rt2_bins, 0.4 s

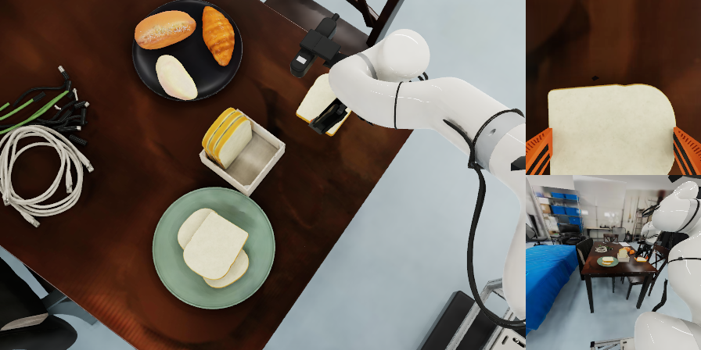R 742 -252 43, 28 2 -96, 3 -100 -2, 119. Camera 558 249 1429, 15 -20 -97, -81 -58 0

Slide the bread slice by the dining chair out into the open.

0 101 134 109 125 122 158 45
